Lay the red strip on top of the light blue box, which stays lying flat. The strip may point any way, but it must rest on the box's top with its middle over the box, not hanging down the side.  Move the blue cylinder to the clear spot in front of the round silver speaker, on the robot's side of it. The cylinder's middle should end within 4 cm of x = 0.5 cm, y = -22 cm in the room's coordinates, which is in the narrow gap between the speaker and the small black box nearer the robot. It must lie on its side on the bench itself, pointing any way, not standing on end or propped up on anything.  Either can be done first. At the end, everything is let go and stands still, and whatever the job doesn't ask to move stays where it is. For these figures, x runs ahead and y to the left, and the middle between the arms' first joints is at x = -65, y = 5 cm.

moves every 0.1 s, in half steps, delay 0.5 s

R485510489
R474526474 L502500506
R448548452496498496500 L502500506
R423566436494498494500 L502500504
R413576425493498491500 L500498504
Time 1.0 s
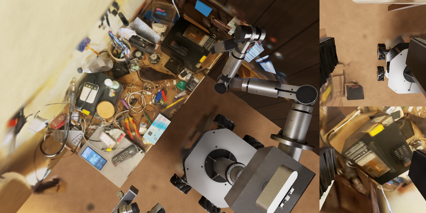C584 R576771346479597515405484472072e573756299 L463820169502600503562497578072e487803138

R414582421491498491500 L500498506
R416586423491496489500e527546442
R419586426491496487500e527544466
R423590432491498487500
R423592430489498487500
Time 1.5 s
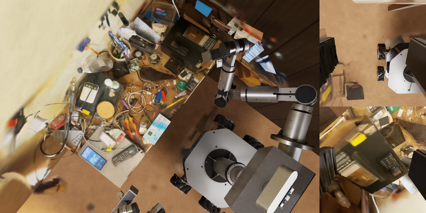C584 R561780337480597514405484473072e574761284 L463820169502600503562497578072e487803138

R427594432489498487500
R429596436491498487500e504510502
R432598439491498489500
R436600443493498489500
R451592454495498492500
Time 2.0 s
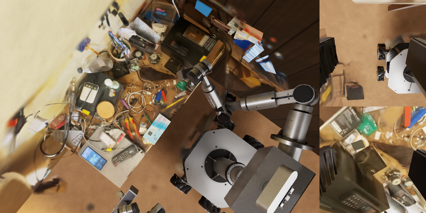C584 R537801318487599506404489473072e579769270 L463820169502600503562497578072e487803138

R463578465498498494500
R480556478
R495538488
R502522496
R508510499e499496492
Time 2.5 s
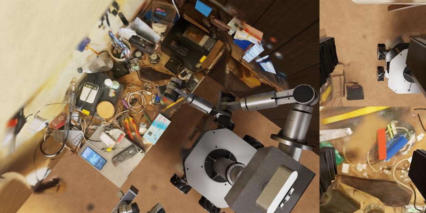C584 R516826301495600498404494473072e579770270 L463820169502600503562497578072e487803138

R510508499e499496490
R510508497
R508508499
R508508499
R506506498
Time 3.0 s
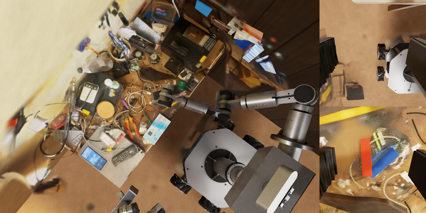C584 R510835298495600499404495473072e578768271 L463820169502600503562497578072e487803138

R504504500
hold
hold
hold
R504506500498496500460
